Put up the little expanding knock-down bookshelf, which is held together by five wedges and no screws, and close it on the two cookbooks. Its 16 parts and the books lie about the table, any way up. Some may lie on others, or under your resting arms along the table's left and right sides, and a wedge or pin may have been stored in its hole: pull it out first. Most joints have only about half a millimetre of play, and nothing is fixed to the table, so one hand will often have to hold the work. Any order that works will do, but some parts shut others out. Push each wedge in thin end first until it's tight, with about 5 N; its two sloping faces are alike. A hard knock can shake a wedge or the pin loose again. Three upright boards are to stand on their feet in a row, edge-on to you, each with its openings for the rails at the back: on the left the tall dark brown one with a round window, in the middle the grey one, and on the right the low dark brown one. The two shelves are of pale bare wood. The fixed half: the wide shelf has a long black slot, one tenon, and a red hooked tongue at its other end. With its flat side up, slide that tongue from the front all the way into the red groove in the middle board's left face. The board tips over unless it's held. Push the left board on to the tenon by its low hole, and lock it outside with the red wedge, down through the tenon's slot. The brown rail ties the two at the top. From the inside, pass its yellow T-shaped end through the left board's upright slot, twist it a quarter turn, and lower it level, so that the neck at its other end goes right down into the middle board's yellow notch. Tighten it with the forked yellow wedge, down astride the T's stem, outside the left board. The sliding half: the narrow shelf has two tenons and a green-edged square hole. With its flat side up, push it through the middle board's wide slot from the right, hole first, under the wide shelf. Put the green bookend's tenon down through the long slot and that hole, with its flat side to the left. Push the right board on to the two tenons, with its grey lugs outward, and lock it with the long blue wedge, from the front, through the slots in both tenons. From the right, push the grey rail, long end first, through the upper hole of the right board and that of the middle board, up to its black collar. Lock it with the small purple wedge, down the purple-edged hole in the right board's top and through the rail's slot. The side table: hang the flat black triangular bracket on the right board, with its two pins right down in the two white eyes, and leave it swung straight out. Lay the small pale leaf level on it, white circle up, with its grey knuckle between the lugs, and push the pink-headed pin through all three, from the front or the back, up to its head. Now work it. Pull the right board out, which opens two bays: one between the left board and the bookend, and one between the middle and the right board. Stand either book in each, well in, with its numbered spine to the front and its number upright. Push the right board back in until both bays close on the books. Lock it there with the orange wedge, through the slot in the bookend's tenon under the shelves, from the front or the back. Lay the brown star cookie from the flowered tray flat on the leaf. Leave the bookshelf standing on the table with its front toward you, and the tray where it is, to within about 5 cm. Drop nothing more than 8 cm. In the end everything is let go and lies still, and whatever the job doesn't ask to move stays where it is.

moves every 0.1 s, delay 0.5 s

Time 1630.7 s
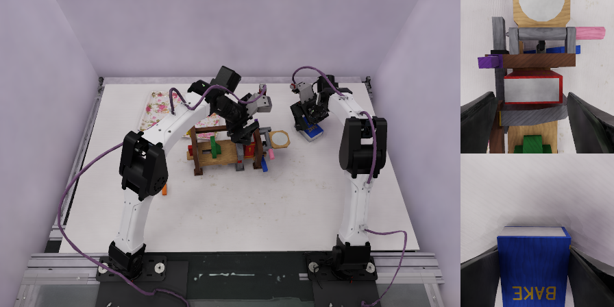C559 R571737428472587541583500556062 L516701392569572507514496401076

L496483497
L497485499503499499500
L499489501
L501496501
L501502502
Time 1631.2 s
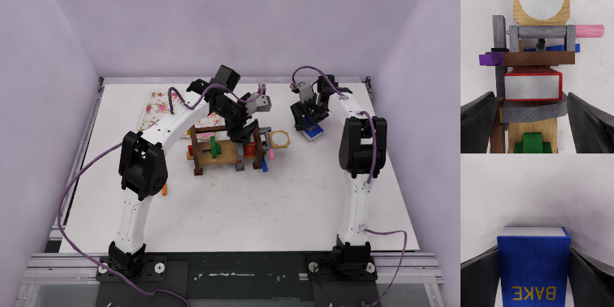C559 R571737428472587541583500556062 L516700392569572507513496401076

L501505502
L501505502
L501505502
L501505502
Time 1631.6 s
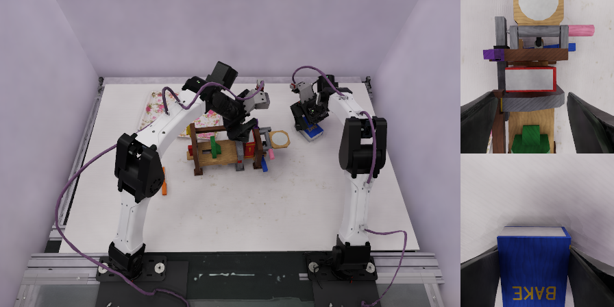C559 R571736428472587541583500556062 L515695391570571508514498401076

L501505502
L501505502
L501505501
L501505500
L501505500
L501505499
L501505499
L500505499
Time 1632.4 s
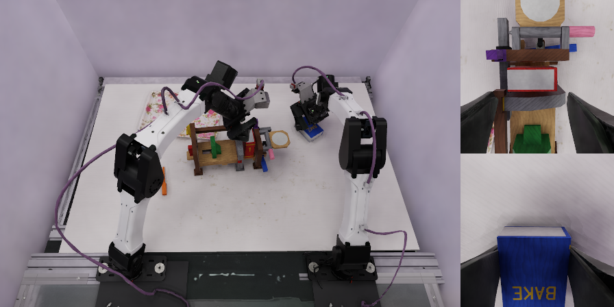C559 R571736428472587541583500556062 L515695391570570510514499401076

R503489493496502499490 L500505499498500500510
R506479485492504498490 L500505499498500500510
R505465482490509498490 L500505499498500500507
R504459478489513499490 L500504499
R502459476489515500490 L500503498
R496459476490515502490 L500501498
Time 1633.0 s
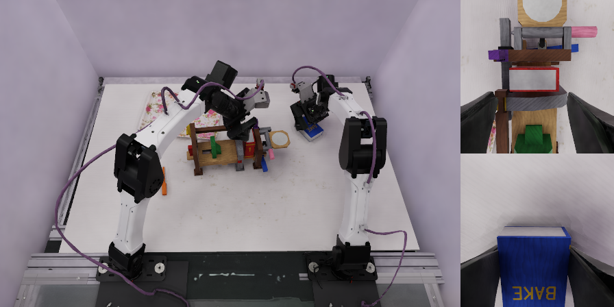C559 R571736428472587541583500556062 L515695391570570510514500401079

R491458478492515504490
R487455480495516505490
R484453481496516506490
R480448481497517508490
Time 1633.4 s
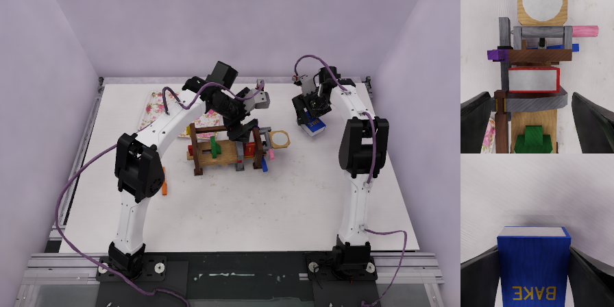C559 R572728428475588540586502551062 L515696392570571510514499401086

R477443482498518510490
R477445482499517510490
R475447479498518512490
R472449478497518513490
